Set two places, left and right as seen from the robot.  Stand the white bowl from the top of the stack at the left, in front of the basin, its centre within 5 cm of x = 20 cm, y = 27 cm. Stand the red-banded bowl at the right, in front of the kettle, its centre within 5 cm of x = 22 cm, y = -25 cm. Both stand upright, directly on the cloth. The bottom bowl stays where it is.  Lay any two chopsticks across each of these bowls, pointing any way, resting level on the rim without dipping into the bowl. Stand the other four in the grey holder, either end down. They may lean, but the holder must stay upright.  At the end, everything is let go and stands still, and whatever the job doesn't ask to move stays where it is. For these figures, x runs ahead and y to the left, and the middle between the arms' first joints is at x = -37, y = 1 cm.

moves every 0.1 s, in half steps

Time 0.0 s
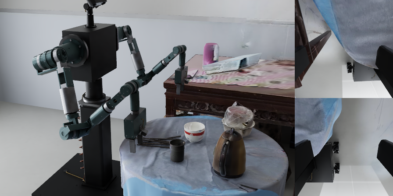C520 R484685589503600500466501406080e421669603 L550687784497600498463497407080e495671812

L504504490499498499500e501500496
L513514455494490500500e499500480
L525526421489480501500e502496462
L532534386486474501500e500494446
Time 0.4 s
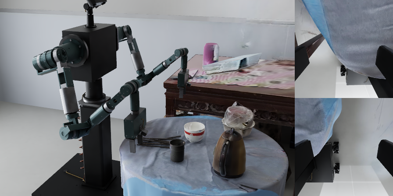C520 R484685589503600500466501406080e421669603 L555691773498600493474493404080e495671807

L532538362483470501500e501490436
L531538345482468502500e501486431
L524536336482466502500e500482428
L515530336482468502500e498480431
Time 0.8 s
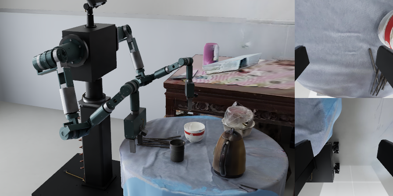C520 R484685589503600500466501406080e421669603 L562699745501598482497482402080e495668795

L506524350483472504500e497478435
L499516370486476504500e496480445
L495510398489484503500e498484458
L494504438492492503500e497490473
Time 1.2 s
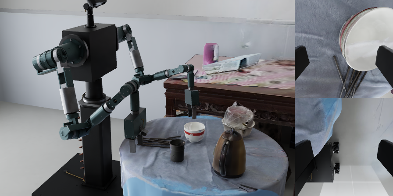C520 R484685589503600500466501406080e421669603 L563703716505596473515473405080e495664783

L494500473495496503500e497496489
L495500490
L494500495
L496498496
L497500495
L495500493
L494500495
L495500493
L497500495
L497498495
L494498495
L494500495
L497500495
L497500495
L495500493
L495500493
L494500495
L497500497
hold
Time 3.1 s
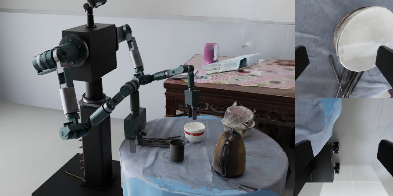C520 R484685589503600500466501406080e421669603 L563703714504596472516472405080e495664783

L496510499500500497460
L494522500500500492460
L492528500500500492470e500522545
L490522502500500497488e517512550
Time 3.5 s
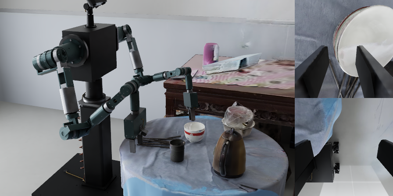C520 R484685589503600500466501406080e421669603 L563706714509595472515471406030e495666787

L499522501
L503524494
L500516494e518498525
L498506496e526496531
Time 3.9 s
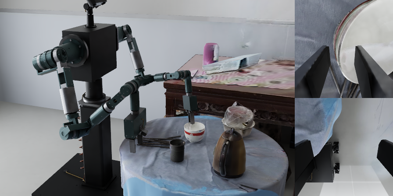C520 R484685589503600500466501406080e421669603 L562711714509595472515471406028e497666792

L501504501
L500502500499500499472
L499500499499500499472
L497500497499500501494
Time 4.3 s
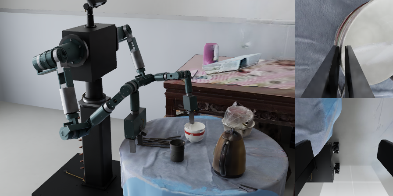C520 R484685589503600500466501406080e421669603 L563711714510595472514471406005e498666794

hold
hold
hold
L499470499
L499440499
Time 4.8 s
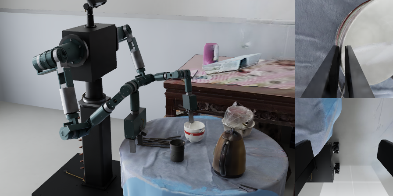C520 R484685589503600500466501406080e421669603 L562708714509596472515471405005e499666794

L505422521e539480522
L510414546499500501496e544478537
L515426573501500501496
L517438585500500503496
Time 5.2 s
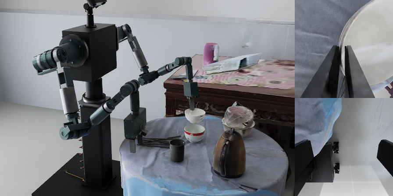C520 R484685589503600500466501406080e421669603 L564691725507596472516471406005e506662800

L514450574
L512458562500498503496
L504478531
L505494507
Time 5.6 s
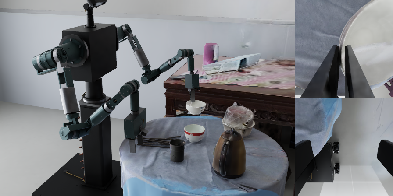C520 R484685589503600500466501406080e421669603 L565684737505596473517472406005e508662805

hold
hold
L505536512e484514515
L513620552499500501496e453542546
L508680590e427558569
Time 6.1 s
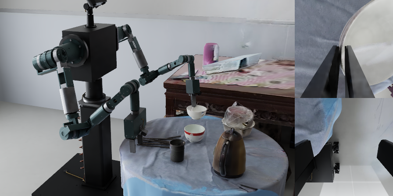C520 R484685589503600500466501406080e421669603 L568694739507595470515469406005e504665809

L499648585e438542557
L495564541e476516524
L499512507
hold
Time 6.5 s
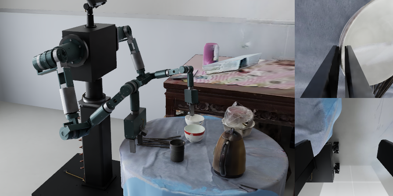C520 R484685589503600500466501406080e421669603 L567714752505596472517472406005e496671817

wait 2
L499508499501500501496
L497518500
L499520501
L500520500
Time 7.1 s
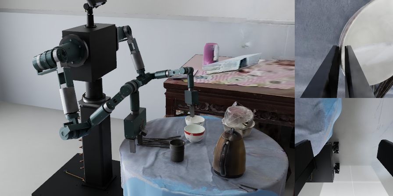C520 R484685589503600500466501406080e421669603 L568716751505596472517471406005e496671817

L500514500
L499508501
L500504500501502501522
L499500499501502501522
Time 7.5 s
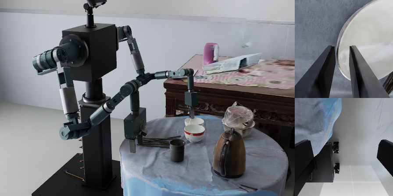C520 R484685589503600500466501406080e421669603 L567718751504596472517472405021e495671817

L500498500500500500510
hold
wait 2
L497474506
L495448514
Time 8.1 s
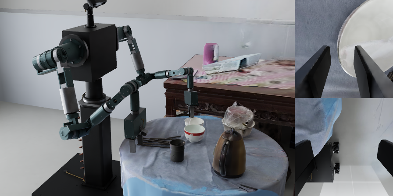C520 R484685589503600500466501406080e421669603 L567715752504596473516473405027e495671817

L470438497504506493540
L442436480509512487540
L441450473508512488522
L449466476505510491500
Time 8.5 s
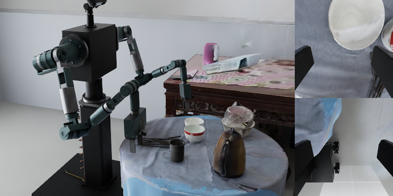C520 R484685589503600500466501406080e421669603 L558703749509597477508476403069e495672816

L472482486504506496500
L494496495
hold
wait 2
L495506490e498500496
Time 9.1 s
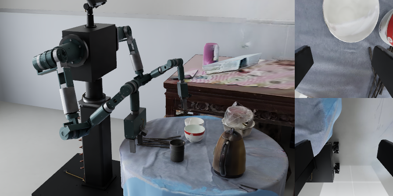C520 R484685589503600500466501406080e421669603 L554701746511597478505477403070e494672815

L484520461504504501500e500500479
L466538424509508502500e502498456
L449548392511512499500e501496439
L437550373512516495500e499492426
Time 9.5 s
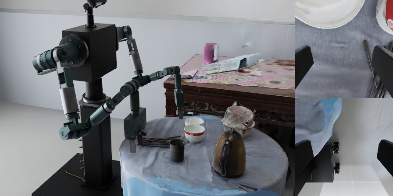C520 R484685589503600500466501406080e421669603 L545711729509598485499485401070e493672805

L426548364514518491500e496488418
L420540364515520484500e492484413
L425526371512520478500e490480416
L433514383509520475500e490478424
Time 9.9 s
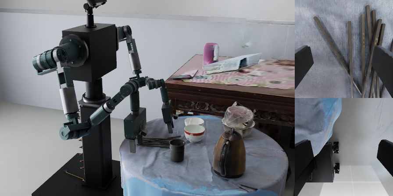C520 R484685589503600500466501406080e421669603 L530719701521597493484496401070e492668787

L445506405506518476500e491478435
L461500430503514481500e492482452
L476498457502508489500e494488471
L491498484e497496489
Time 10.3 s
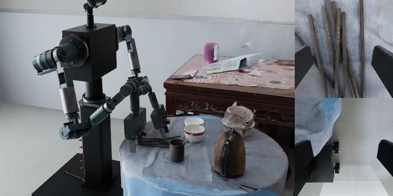C520 R484685589503600500466501406080e421669603 L522719688532594493475501403070e490665778

hold
hold
hold
hold
L492506503502500510468
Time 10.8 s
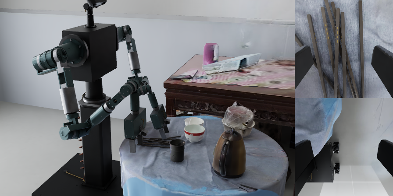C520 R484685589503600500466501406080e421669603 L522719688531595493475501403060e490665777

L482510508505500518468
L479512508505500521489
L478512507506500524500e491498486
L483508507504500520500e494498489
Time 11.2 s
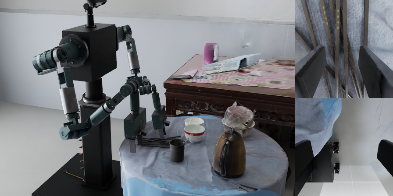C520 R484685589503600500466501406080e421669603 L518721689516599496475500403038e489664775

L482508505504500520500
L479512508507500522500
L485510505504500517500
L489514503502500513500
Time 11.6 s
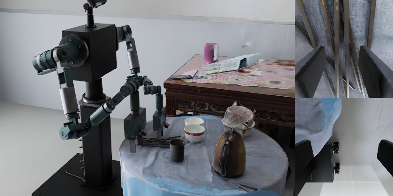C520 R484685589503600500466501406080e421669603 L514724691502600500475500403038e490663773

L488520505504500514500e518488500
L492514503502498510500e523488502
L503516503
L501524501
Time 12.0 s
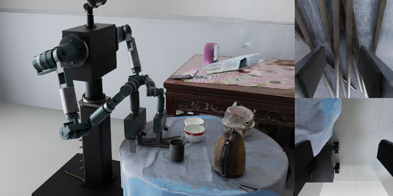C520 R484685589503600500466501406080e421669603 L513728692496600501476500403038e492661773

L500516500
L500508500
L500504500500502500463
L500500500500500500463
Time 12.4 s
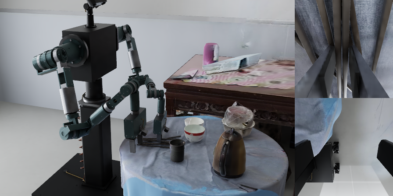C520 R484685589503600500466501406080e421669603 L513730692496600501476500403014e492661773

L500500500500500500485
L500500500500500500489
L500500500500500500489
L500500500500500500489
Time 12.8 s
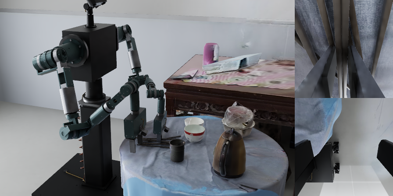C520 R484685589503600500466501406080e421669603 L513730692496600501476500403013e492661773

L500470500
L500440500
L506416503500498500490e528482501
L513400506499494499490e536476502
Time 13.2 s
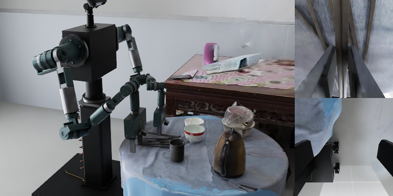C520 R484685589503600500466501406080e421669603 L513716693495600502477501403013e495659773

L535404521500486497490
L547414534499478499490
L556418539499472499490
L559422542500472497490e551474524
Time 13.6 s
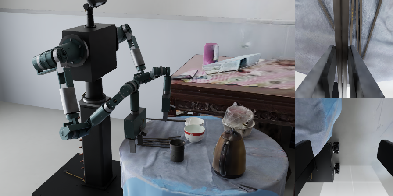C520 R484685589503600500466501406080e421669603 L523697700496600501495501400013e502656776

L550436534500476497490e554470527
L547448531500480497490
L524472516499490499490
L504492501
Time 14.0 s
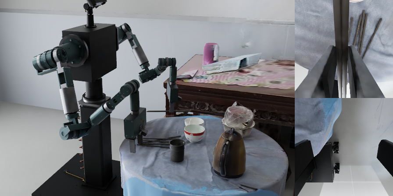C520 R484685589503600500466501406080e421669603 L531688705498600500506500400013e509652780

hold
hold
L553532528501484501490e511504526
L663600606501448501490e531514585
L738638690501422496490e540518630
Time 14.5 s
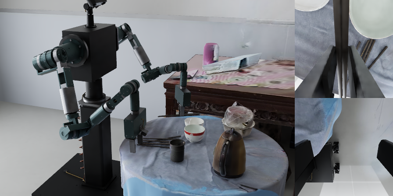C520 R484685589503600500466501406080e421669603 L554701720498600499531499405013e512653789

L643580631503452497490e521510581
L577542591504474498490e511502545
L548524548500484497490e506502527
L514508521
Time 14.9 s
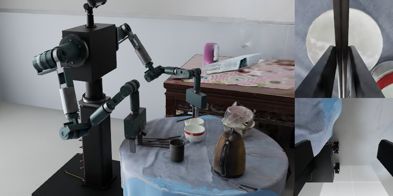C520 R484685589503600500466501406080e421669603 L571711739500600501550501414013e515654801

hold
hold
hold
L499510499
L497520495
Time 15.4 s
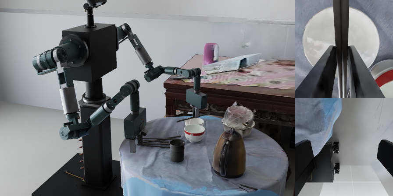C520 R484685589503600500466501406080e421669603 L571712737500600500550500413013e515654800

L497522495
L499522499501502501490
L499516501
L499506499
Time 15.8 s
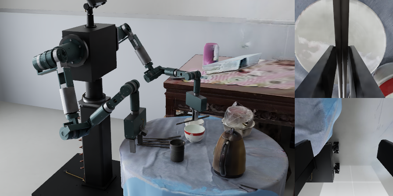C520 R484685589503600500466501406080e421669603 L571716737499600501550501413013e515655800

L499502499500500500514
L500502500500500500513
L500502500500500500508
hold
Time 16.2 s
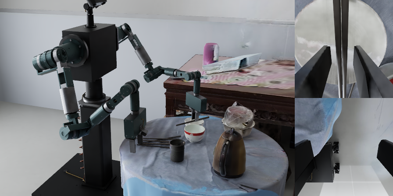C520 R484685589503600500466501406080e421669603 L571716737499600501550501413026e514655800

hold
hold
L499474501499502499500
L499448501
L496444504493514496540
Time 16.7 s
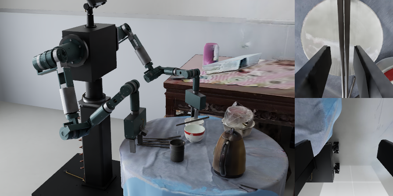C520 R484685589503600500466501406080e421669603 L570710737501600499547499412037e514655802

L492448509485526492540
L492456512483528492533
L491464513484528494515
L489464515485526492500
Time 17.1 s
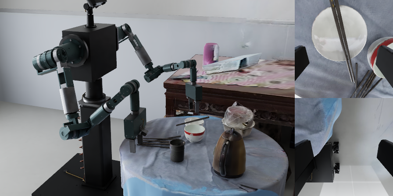C520 R484685589503600500466501406080e421669603 L568699739505599486527485405081e514657811

L489464515485526492500
L489464512484528494500
L489462512484528494500
L491462513484528491500
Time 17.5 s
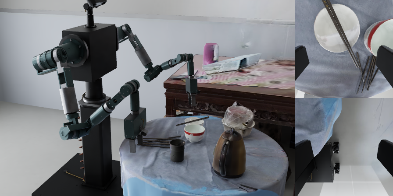C520 R484685589503600500466501406080e421669603 L565691741505596473504473404081e513658821

L491464513484526491500
L491464513485526492500
L491462513485528492500
L491462513484528494500
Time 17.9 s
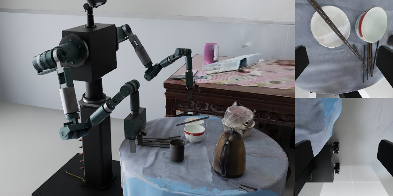C520 R484685589503600500466501406080e421669603 L562683744503592461481462409081e512658829

L489462512484526494500
L492468512487522494500
L493472510490520493500
L497484506493510496500
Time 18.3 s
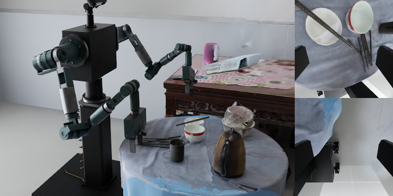C520 R484685589503600500466501406080e421669603 L560676746500588452465455418081e511658834

hold
hold
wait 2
R507502504e503500503
R529508518504504498500e513498509
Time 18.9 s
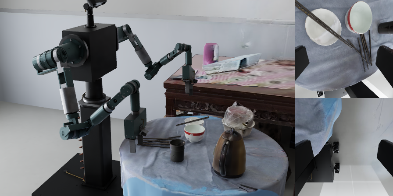C520 R485685589503600500465501406080e422668603 L560676746500587452465455418081e511658834

R557516538510506495500e524494519
R580522558511508494500e534490525
R599526581514512494500e544486534
R613526604515512495500e553480540
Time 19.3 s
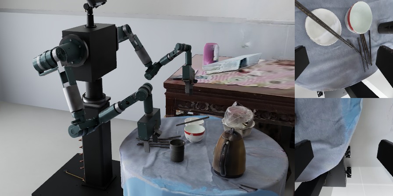C520 R500690600507600507458509410080e428667608 L560676746500587452465455418081e511658834

R620526624515514495500e558474544
R620524642515516495500e558468549
R613524658515516498500e561462552
R605520667513516498500e560458553
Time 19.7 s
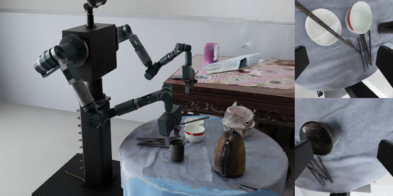C520 R527696630513598517447521418080e440660618 L560676746500587452465455418081e511658834

R590518669510518498500e555454555
R575518664508518500500e551452554
R559518653506518500500e547450553
R547516633501518499500e539452549
